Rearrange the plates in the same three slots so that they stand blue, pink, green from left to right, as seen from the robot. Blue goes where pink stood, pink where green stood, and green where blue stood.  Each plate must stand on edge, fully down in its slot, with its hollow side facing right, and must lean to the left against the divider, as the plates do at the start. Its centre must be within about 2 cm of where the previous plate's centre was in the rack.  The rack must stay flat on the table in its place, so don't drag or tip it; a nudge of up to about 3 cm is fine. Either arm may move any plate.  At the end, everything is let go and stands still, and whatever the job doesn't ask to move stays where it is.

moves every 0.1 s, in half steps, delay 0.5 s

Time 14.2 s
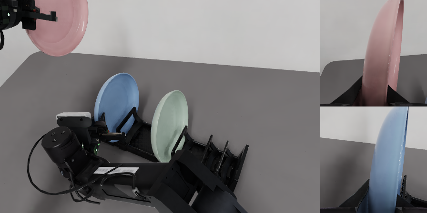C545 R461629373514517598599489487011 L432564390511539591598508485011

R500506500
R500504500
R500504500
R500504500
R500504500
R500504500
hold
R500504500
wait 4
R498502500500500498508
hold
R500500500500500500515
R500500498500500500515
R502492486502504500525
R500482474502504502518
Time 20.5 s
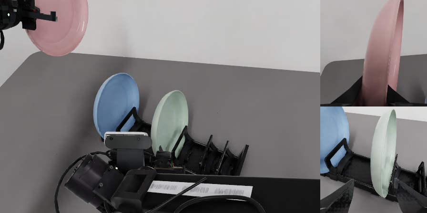C545 R494618338518545588598490486051 L432564390511539591598508485011

R500526542501496506491
R498518529499496506492
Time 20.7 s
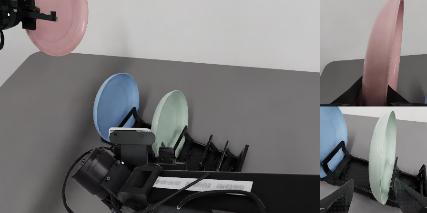C545 R496620343518544588598491485051 L432564390511539591598508485011

R499516518
R497512509498498502466
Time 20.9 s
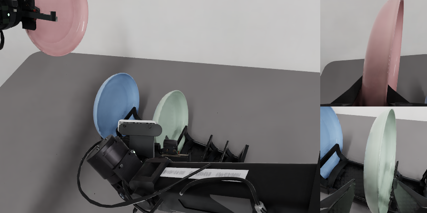C545 R499623350518544588598492483044 L432564390511539591598508485011

R497512505498498500468
R498510502498498502482
